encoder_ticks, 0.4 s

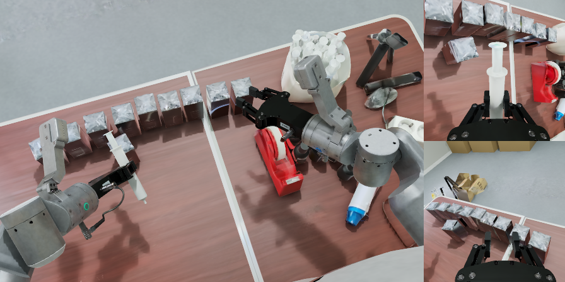R joints -12 24 -12 -112 31 28 10, 454 -119 252, 78 52 -35, 45 -85 -26, 31. L joints -9 51 32 -111 -106 38 34, 410 145 195, 44 -48 -76, -6 -86 51, 18. Camera 144 56 1012, 31 -10 -94, -31 -95 0
1912,2325,1914,773,2400,2368,2157,31,1940,2625,2413,789,847,2482,2437,18

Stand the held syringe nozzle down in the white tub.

1916,2301,1912,762,2424,2389,2191,32,1911,2623,2477,778,1082,2480,2257,3
